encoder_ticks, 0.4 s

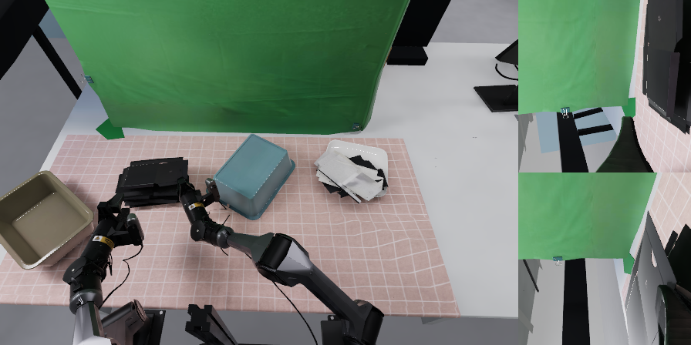R joints 61 143 -108 59 -38 40, 418 225 116, 86 49 -16, -12 -11 -99, 1. L joints 34 51 -18 76 -34 27, 279 347 209, 96 2 -29, -29 -1 -96, 49. Camera -101 -39 941, 56 1 -83, 2 -100 0
2737,3673,821,2717,1620,2504,1,2439,2630,1848,2913,1657,2351,49

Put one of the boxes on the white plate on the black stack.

2743,3677,814,2718,1632,2499,0,2439,2630,1848,2913,1657,2351,49
